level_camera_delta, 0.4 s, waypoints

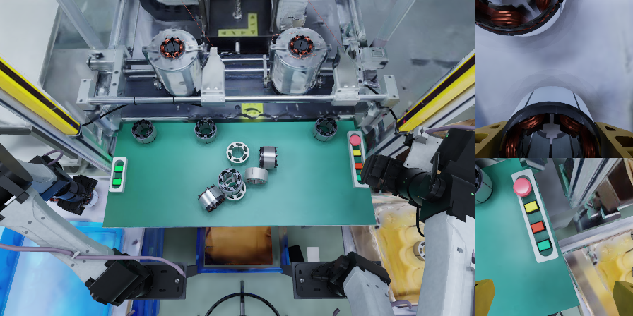R 328 587 171, 13 89 43, 95 1 -32, 86. L -504 910 194, -14 99 5, 31 -1 95, 59. Camera 944, -1 94 34, 100 1 0

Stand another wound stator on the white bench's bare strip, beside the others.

R494481504503502498501 L486503508501498505459
